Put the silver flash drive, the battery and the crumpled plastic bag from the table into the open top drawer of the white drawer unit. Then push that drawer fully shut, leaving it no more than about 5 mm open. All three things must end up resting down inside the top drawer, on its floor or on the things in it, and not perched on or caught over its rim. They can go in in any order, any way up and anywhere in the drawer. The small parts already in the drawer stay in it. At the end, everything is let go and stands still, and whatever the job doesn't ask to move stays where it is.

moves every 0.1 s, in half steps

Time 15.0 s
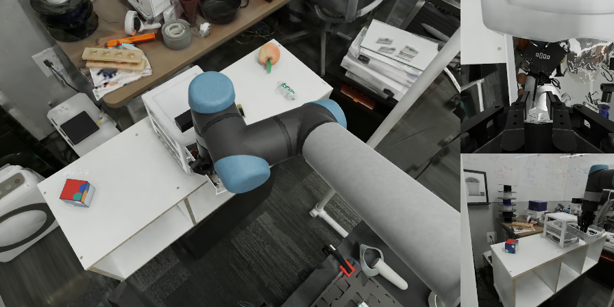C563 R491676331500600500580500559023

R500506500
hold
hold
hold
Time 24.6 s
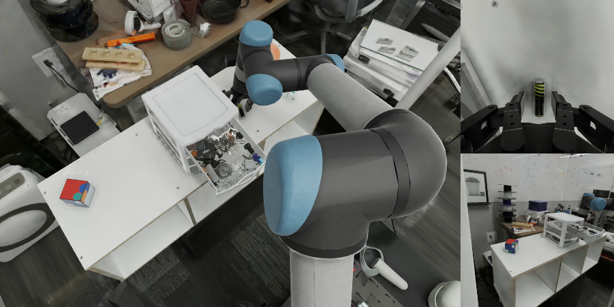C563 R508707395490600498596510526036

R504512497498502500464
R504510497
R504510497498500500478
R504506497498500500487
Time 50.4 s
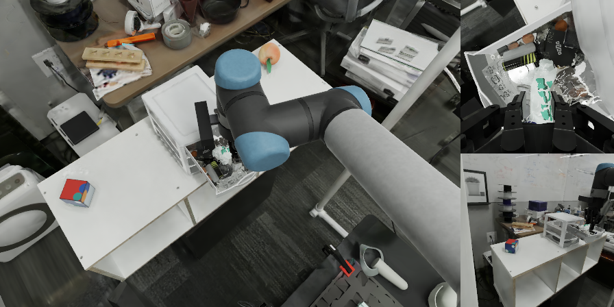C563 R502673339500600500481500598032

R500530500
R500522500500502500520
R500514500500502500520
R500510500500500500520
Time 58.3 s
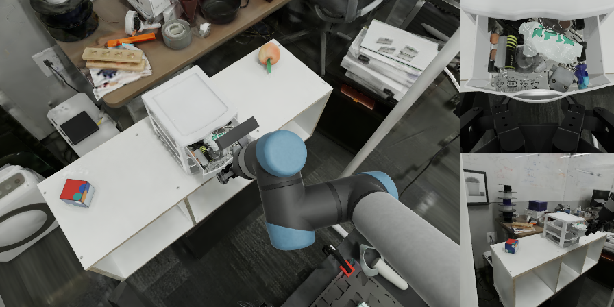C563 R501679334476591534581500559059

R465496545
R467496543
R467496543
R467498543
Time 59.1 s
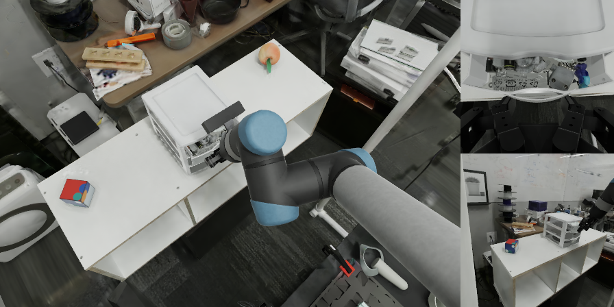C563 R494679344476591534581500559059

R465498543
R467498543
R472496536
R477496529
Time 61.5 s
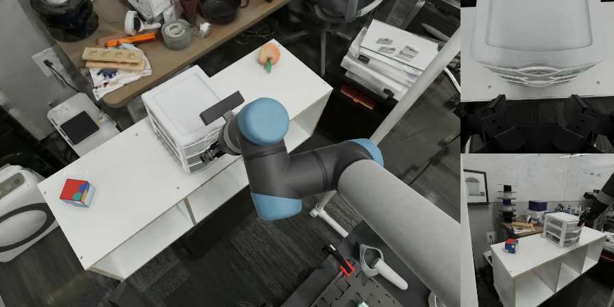C563 R494672344475591534580500559084

hold
hold
hold
hold
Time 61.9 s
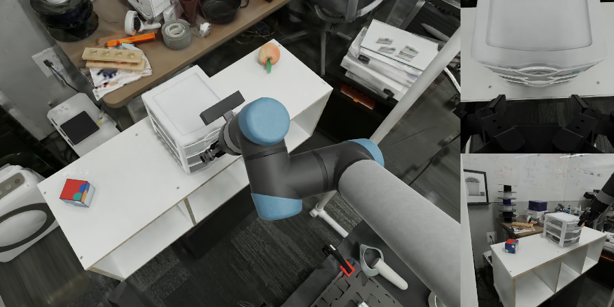C563 R494671344475591534580500559084

hold
hold
hold
hold
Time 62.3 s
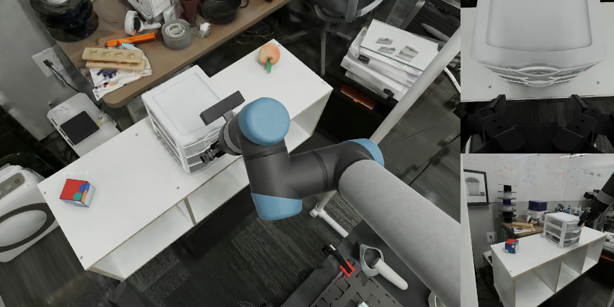C563 R494671344475591534580500559084

hold
hold
hold
hold
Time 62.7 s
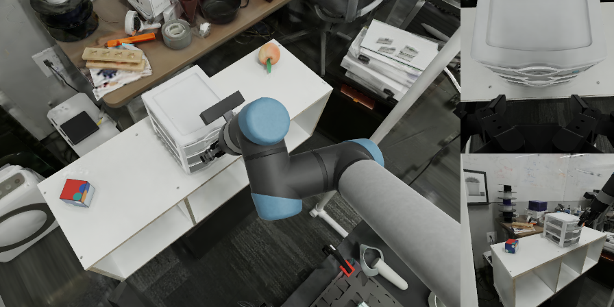C563 R494671344475591534580500559084

done
